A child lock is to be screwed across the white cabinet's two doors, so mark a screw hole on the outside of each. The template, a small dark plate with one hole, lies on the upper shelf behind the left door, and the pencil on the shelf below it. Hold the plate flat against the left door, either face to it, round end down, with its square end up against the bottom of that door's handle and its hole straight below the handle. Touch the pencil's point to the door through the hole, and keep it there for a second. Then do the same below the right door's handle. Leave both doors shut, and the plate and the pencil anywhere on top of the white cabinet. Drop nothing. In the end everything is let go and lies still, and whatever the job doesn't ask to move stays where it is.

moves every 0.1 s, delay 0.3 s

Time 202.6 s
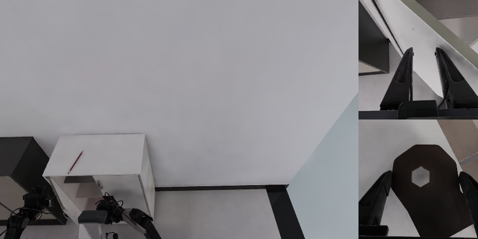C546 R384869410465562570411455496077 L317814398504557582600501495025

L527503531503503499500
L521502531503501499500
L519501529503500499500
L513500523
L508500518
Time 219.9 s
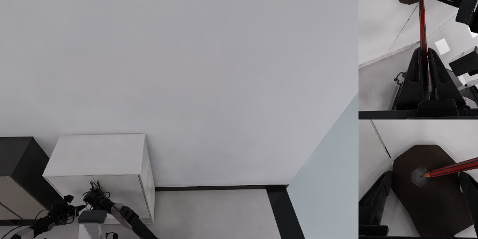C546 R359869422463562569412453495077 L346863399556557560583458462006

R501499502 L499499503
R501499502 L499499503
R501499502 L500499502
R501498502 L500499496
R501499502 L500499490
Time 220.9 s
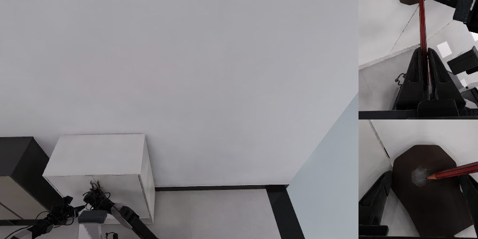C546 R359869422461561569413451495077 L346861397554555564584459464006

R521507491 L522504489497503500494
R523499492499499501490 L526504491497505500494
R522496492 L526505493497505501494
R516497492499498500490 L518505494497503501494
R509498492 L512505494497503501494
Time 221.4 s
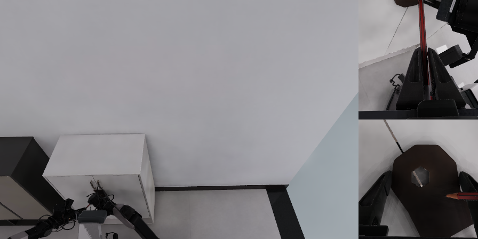C546 R366872422462559571414449496077 L352861394554554564584459464006

R503501492 L505505494497503501494
R499503492 L502506494497503501494
R498505492 L501506494497502501494
R498505492 L501506494497502501494
R498505492498498498490 L501506494497502501494
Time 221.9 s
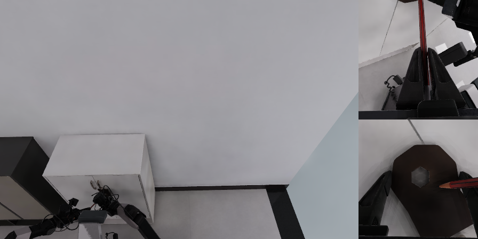C546 R371870422461558571415447496077 L357860394555555564584459464006

R498505492 L501506493497503501494
R498504493 L501505495
R498503494 L500504497
R498502496 L500502498
R498501496
R499501498
hold
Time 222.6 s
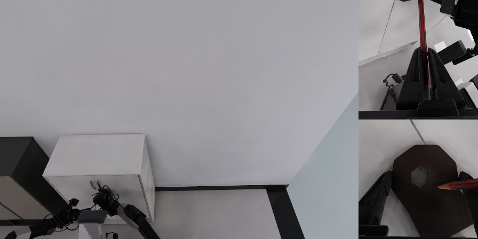C546 R371871422461559570415448496077 L358861394556556562583458463006

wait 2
R499497501 L500500501
R499494502
R498490503 L499500502
R498490503 L499500502
R499491502 L499501502
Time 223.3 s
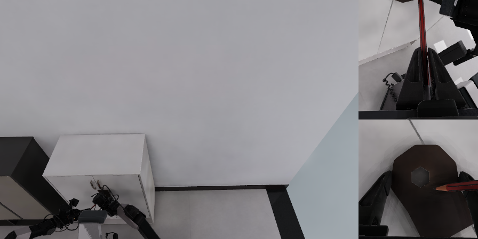C546 R371871421461560570414449496077 L358861393556556561583458462006

R500493501 L499501502
R500495503 L499500503
R499495505 L500500504
R499497507 L500500504
R499497508 L500500504
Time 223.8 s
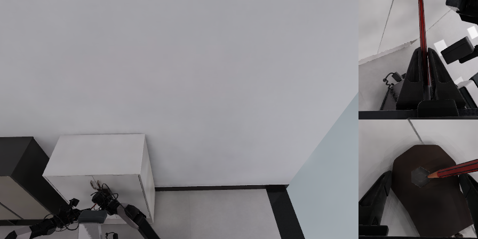C546 R371868422461560569414449496077 L358862393556556561583458463006

R500497507 L500499503
R500497505
R500497504
R500497505
R500497504
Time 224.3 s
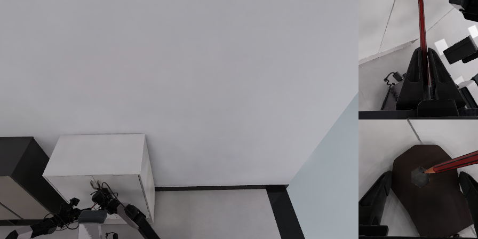C546 R370868422461561569414449496077 L358862394556557561583458463006

R500497504
R500497503
R500497503
R500498503
R500498503
R500497503
R500498503
R500498502
R500498502
R500498502
R500498502
R500498502 L499498504
R500498502 L499495508
R500498502 L499496510
R500498502 L499499509
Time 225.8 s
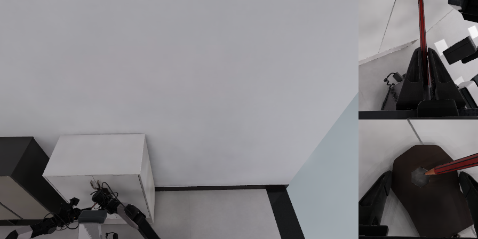C546 R370868423461561569414450496077 L358862395556556561583458462006

R500498502 L499502508
R500498502 L499501508
R500498502 L499501507
R500498502 L499500507
R500498502 L499500505
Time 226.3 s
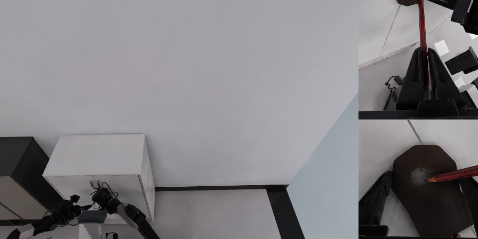C546 R370868423461561569414450496077 L357861399556556561583458462006

R500498502 L499499504
R500498502 L498499504
R500498502 L498499503
R500498502 L498499503
R500498502 L499499503
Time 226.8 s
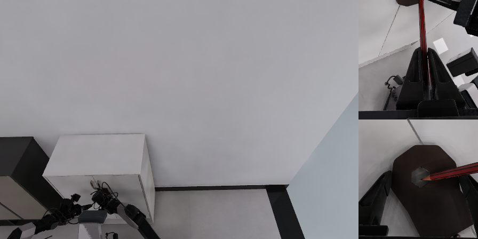C546 R370868423461561569414450496077 L357861400557557559582458462006

R500498502 L499499503
R500498502 L499499503
R500498502 L499499503
R500498502 L499499503
R500498502 L499499503
R500498502 L499499502
R500498502 L499499502
R500498502 L499499502
R500498502 L499499502
R500498502 L499499502
R500498502 L499499502
R500498502 L499499502
R500498502 L499499502
R500498502 L499499502
R500498502 L499499502
R500498502 L499499502
R500498502 L499499502
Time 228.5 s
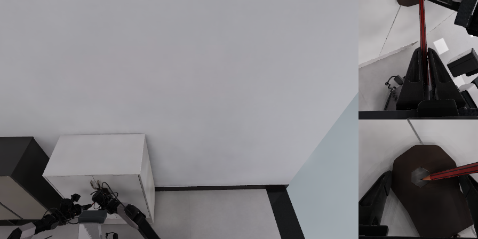C546 R370868423461561569414450496077 L357861400557557559582458462006

R500498502 L499499502
R500498502 L499499502
R500498502 L499499502
R500498502 L499499502
R500498502 L499499496
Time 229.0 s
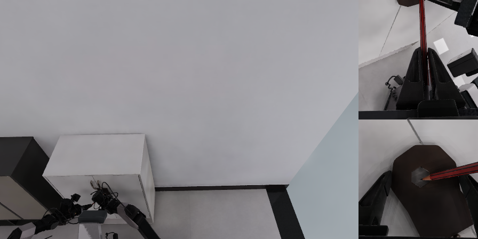C546 R370868423461561569414450496077 L357861400557557559582458462006

R500498502 L499499490
R500505501 L500499482
R500512499 L501499476
R501515496 L491499473
R502518493 L480501472499503499494
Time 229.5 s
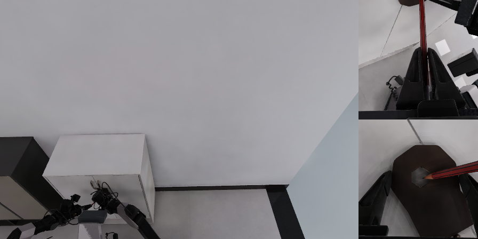C546 R370868423460561569414449495077 L357861399554557562584459465006

R510514477499501499490 L471502478
R516509461 L468502483
R516485455495502506490 L470498488
R515461459493504514490 L474494491500499499494
R520443470491508520490 L479478495504496499494
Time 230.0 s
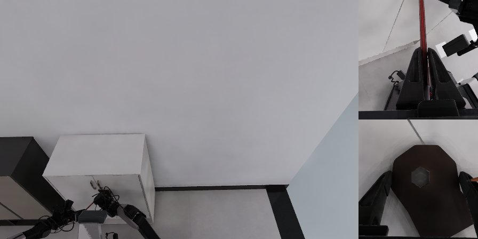C546 R373873418461559571415447498077 L347860390555555562583459463006

R525435475489510524490 L481463498508494499494
R527432483488511527490 L484450496512495499494
R528431489488512529490 L484446493512495500494
R530434497487513530490 L488443492513497501494
R530437502486513530490 L491442492513498501494
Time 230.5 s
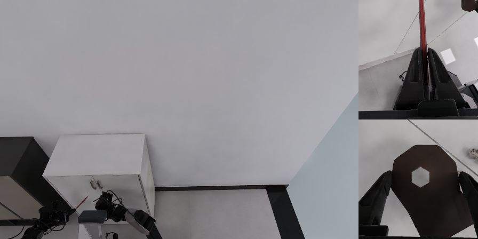C546 R382848406452555568443421523077 L335848389548550572587463467006

R532441507486513529490 L495443495512499502494
R531444510486513529490 L497443497512500503494
R533449515485514529490 L502445504510504504494
R533453518485513529490 L503449513508503506494
R533459522485513529490 L502459528504500507494
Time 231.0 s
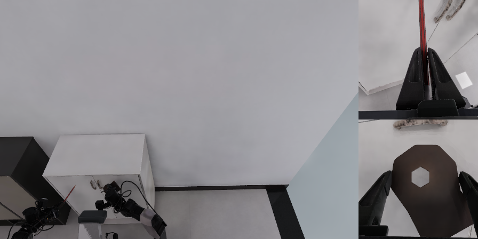C546 R395816409440542569502415553077 L329818388539533586591476467006

R532463525484513529490 L509465535502503507494
R530471531484512528490 L508479546499501507494
R526477537484511528490 L509489550497500506494
R523490546483510527490 L509499553495498505494
R522496552483509527490 L510503553494497505494
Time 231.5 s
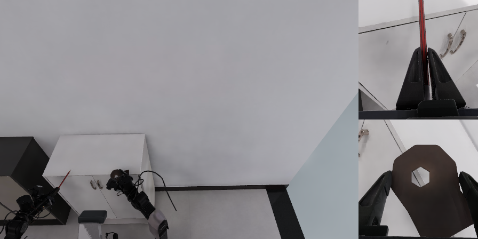C546 R411791421436525573556450566077 L328797404533529590594492468006

R517508546484507519490 L512507551495497504494
R513514538487505512490 L514508548496498503494
R503521522490502504490 L513511535497500502494
R498525512492500498490 L512511525498501501494
R494526504492499496490 L510511513
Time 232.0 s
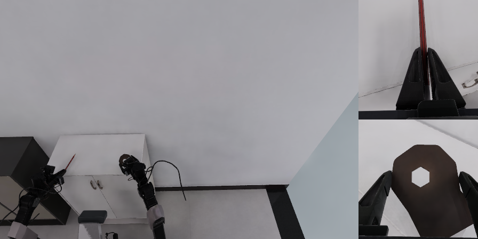C546 R421784441437514576576496564077 L329797431520537591598499479006

R494525503492499496490 L509509507499503500494
R494525502492499495490 L508509504499503500494
R494526503492499495490 L508511504498503500494
R494524502493499496490 L508511504498503499494
R494524502493499496490 L508512505498503499494
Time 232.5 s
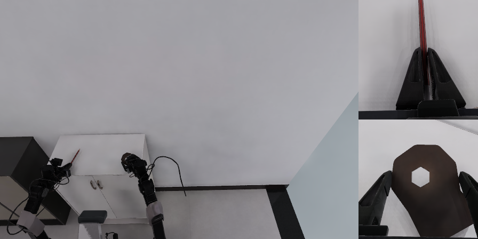C546 R421791444438522575577498564077 L331801441518538591598501481006

R494521500493499496490 L507510502498503500494
R495520500493499497490 L506506498498503500494
R494519500494499497490 L506503496498503499494
R494519500494499498490 L506502496499503499494
R495518500494499498490 L506503496499503500494
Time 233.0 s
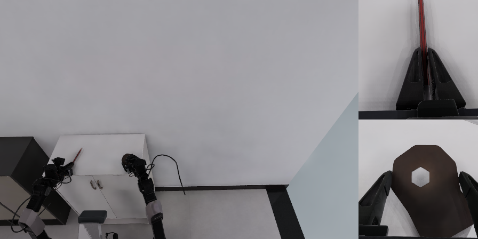C546 R421793445439525575577498564077 L332803443518538591598501481006

R495517499494499497490 L505503496498503500494
R496512499495499498490 L504502497498503499494
R497507500 L503501498
R498503500
R499502499
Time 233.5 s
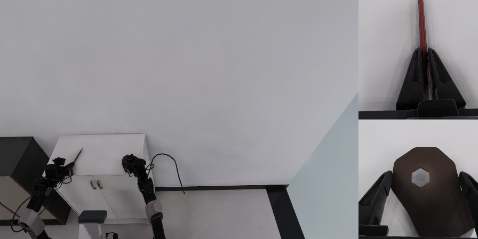C546 R420797446439530574577499564077 L333804443520539590598500478006

hold
hold
R500498499
R500498499
hold
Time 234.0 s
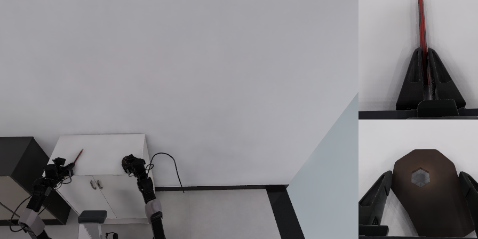C546 R419799446439531573577499564077 L333804443520539590598500478006

hold
hold
R500498500501500500520 L500500499500500500520
R500498500501500500520 L500500500500500500520
R500499500501500500516 L500500500501500500514
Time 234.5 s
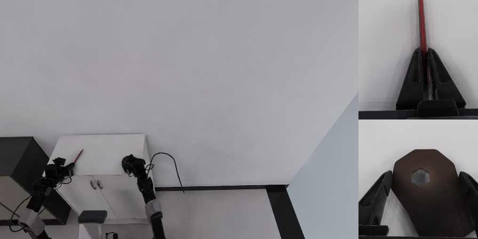C546 R419799446439531573577499564077 L333804443521539590598500478006

hold
hold
R501496499
R501497499
hold
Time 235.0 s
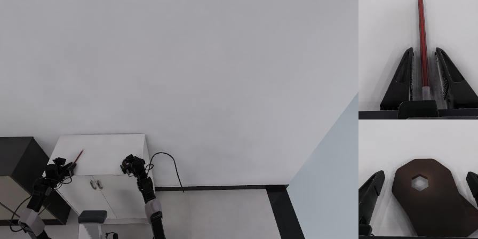C546 R419800446439532573577499564096 L333804443521539590598500478025

hold
R503492497503500503500 L498492493
R505485494506500505500 L496485487501499500500
R517481479505500504500 L493482472
R526480467503501503500 L491481460
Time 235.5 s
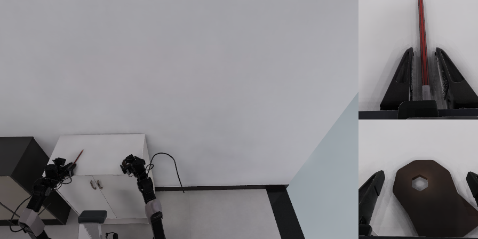C546 R419798446438529573576499565096 L333804442521540589598500478025

R534479461503502502500 L489483456
R535480459 L490487459
R528485469 L493494472
R520490479 L496496482
R510497490 L499499492
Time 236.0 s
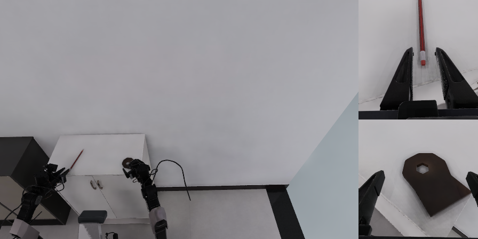C546 R427792434437523574576500565096 L330797427520538590598500478025

R505501498 L500501498
R502502500
R501502501
R501502501
R501502501
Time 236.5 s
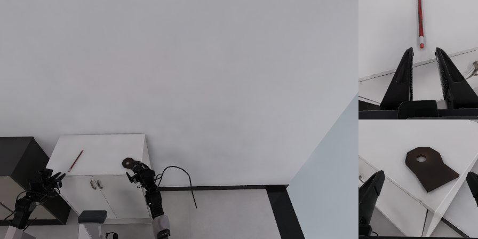C546 R434788427437521575577499564096 L328794420520537591598500478025

R501501501
R501501501
hold
hold
hold
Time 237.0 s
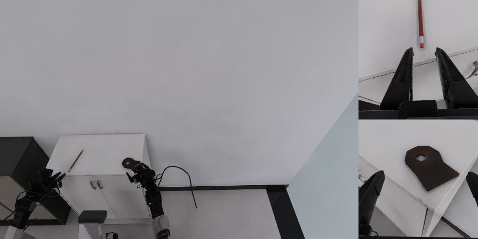C546 R434788427437522575577499564096 L328795420520537591598500478025

hold
hold
hold
hold
hold
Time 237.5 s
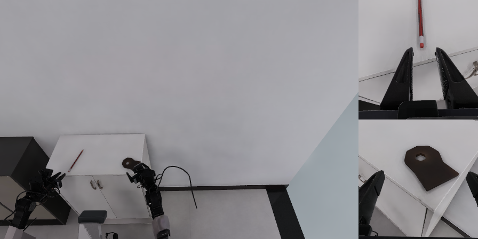C546 R434788427438522575577499564096 L328795420520537591598500478025

done
